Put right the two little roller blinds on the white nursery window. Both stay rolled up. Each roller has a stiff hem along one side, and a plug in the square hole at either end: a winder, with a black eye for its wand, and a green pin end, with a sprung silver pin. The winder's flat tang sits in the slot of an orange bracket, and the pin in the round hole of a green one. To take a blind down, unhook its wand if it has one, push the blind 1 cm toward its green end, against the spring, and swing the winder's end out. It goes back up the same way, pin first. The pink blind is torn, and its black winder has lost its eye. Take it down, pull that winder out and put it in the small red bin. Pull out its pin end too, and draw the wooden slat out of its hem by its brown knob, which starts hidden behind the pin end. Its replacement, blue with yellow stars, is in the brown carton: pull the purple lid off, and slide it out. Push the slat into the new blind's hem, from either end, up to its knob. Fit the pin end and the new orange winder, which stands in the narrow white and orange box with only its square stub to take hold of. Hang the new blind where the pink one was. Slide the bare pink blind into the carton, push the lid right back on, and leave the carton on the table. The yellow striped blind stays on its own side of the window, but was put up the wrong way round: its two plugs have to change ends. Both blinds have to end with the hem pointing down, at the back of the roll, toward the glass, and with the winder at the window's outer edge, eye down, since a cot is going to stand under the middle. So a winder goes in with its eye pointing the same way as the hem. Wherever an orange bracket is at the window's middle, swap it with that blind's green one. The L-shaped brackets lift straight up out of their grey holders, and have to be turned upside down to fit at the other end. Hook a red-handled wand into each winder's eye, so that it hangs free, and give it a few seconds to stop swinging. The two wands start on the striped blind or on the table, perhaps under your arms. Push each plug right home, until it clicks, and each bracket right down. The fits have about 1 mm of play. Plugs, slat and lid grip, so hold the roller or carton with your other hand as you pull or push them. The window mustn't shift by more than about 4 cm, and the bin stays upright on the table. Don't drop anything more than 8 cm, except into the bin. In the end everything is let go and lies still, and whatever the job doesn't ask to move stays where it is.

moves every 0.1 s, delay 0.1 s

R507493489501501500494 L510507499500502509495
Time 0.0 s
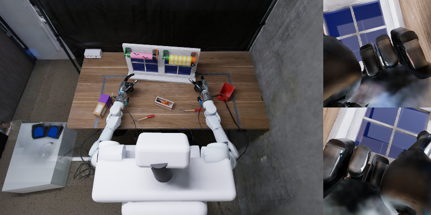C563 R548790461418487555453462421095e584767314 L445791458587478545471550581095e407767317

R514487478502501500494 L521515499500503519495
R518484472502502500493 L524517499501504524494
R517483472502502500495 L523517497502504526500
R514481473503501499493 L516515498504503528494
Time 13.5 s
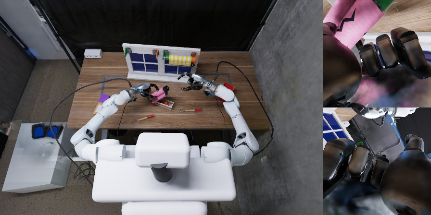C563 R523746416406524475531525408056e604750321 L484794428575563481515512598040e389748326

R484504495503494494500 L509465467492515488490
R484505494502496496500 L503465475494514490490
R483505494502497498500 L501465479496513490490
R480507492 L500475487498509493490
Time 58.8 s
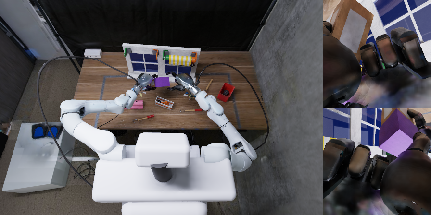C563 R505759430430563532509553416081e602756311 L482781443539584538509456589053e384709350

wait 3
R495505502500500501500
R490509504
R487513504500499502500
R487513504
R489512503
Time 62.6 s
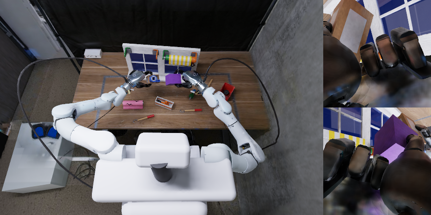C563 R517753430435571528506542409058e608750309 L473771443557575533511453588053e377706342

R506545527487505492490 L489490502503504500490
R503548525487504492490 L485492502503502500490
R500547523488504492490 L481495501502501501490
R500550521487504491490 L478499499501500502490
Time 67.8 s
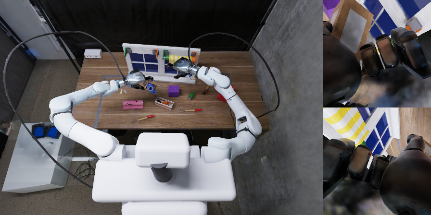C563 R509750442466589531559546434060e606734339 L472769433547583530560445559053e379696346

R482477454516473493500 L519500495506510507490
R488492449513472492500 L518504498507508508490
R491499445511472492500 L519507500507507509490
R495514458506478493500 L527506505506504508490
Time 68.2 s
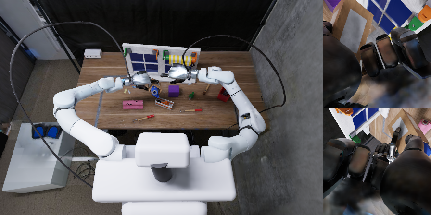C563 R502743421461585535583549474055e607728341 L479771431542585531573448544053e383693351

R495521470503484494500 L532504510506502507490
R492524489501492497500 L524502507505501504490
R490523502 L513501504503500502490
R494516504 L504501502
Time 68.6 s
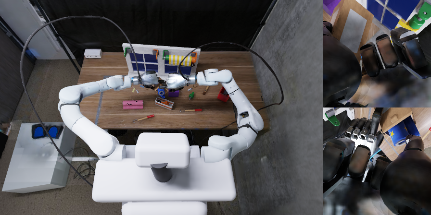C563 R499750411460586531590544493055e606728343 L489773434535586536579452538053e388692356

R498506501e500499501 L502500500
Re502496501 L501499500
hold
hold
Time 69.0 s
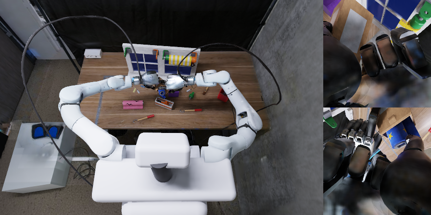C563 R498753412460586531590544493055e605730343 L490773434535586537579452538053e388692357

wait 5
R497507501
R494513502
R493518502499501501500
R493518503
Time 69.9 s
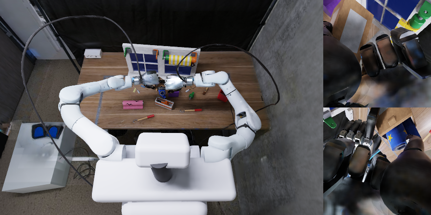C563 R497756413460586531589544493055e604731343 L490773434535586537579452538053e388692356

R494515503
R495512503
R497509502
R498507502
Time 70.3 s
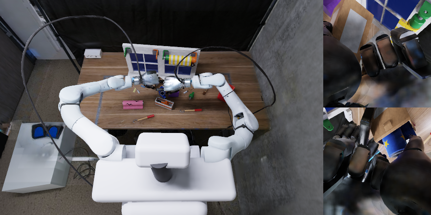C563 R494761414460586531589545492055e602734344 L490773434535586537579452538053e388692356

R498504500499500500486
R498503498499500500486
R499502498500500500472
R499501499500500500476
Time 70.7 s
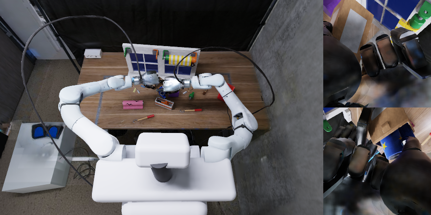C563 R494762414460586531589545492040e601734344 L490773434535586537579452538052e388692356

R499500498500500500478
R500500499500500500478
R500500499500500501478
hold
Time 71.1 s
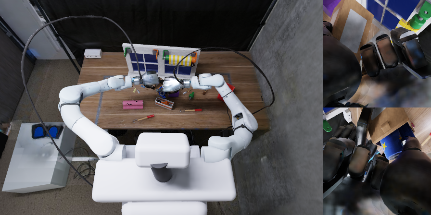C563 R494763414460586531589545492040e601734343 L490773434535586537579452538052e388692356

hold
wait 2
R501496491
R502492483
R502491480
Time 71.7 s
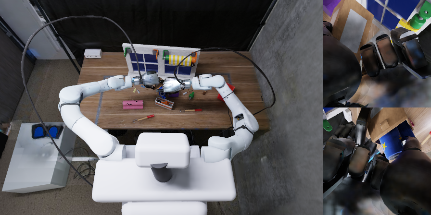C563 R494761412460586531589545491040e603734342 L490773434535586537579452538052e388692356

R502491480
R503490480
R503490480
R503490480
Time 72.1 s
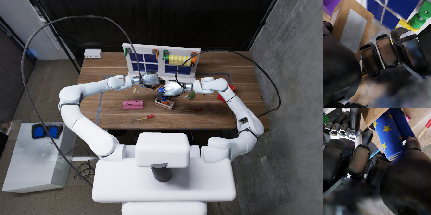C563 R495758404459586531589545491040e607733337 L490773434535586537579452538052e388692356

R503490481
R503490482
R503490482
R503489482
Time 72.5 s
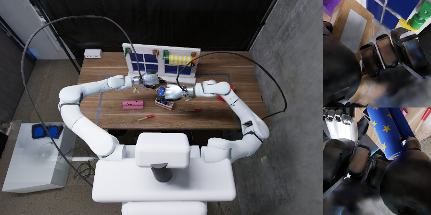C563 R496754396459586530589545492040e612730331 L490773434535586537579452538052e388692356

R504489483
R504490483 L489494505500502498490
R504490483 L478487510500504496490
R505491483 L466481514500503496490
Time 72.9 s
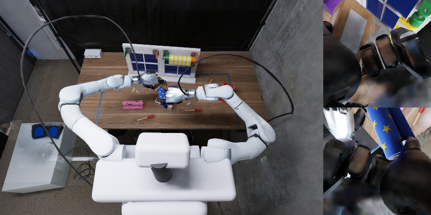C563 R497750387459586530589546492040e616727326 L488771434538585535579450536052e388692356

R505492484 L462477513499502496490
R506489485501501500490e507495483 L466475505498501496490
R508489486501503501490e507497479 L470475501498500496490
R510490508503506505490 L472474495498499497490e484499482
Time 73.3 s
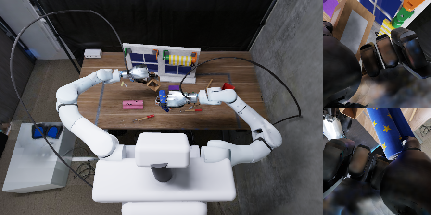C563 R499746380459586531589545491040e619724320 L475760437545583532576445534052e386690354

R510491528506508508490 L471474491e482499478
R511496551508510509490 L475474491
R508498561509509510490e483539506 L478477491500500501490
R503504565510507509490e477541517 L478483491500499503490
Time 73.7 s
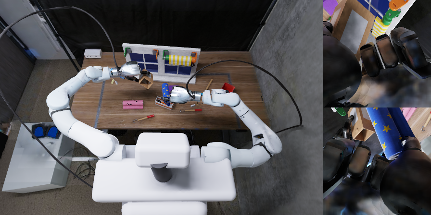C563 R502744392454578543582556488040e618729315 L464750434546583532575444536052e380688347

R498508561510505507490 L479487491501499504490
R489516557510501504490 L483491491501500504490
R480521554511498502490 L485492493500499504490
R468527543511495498490 L490495496500499503490
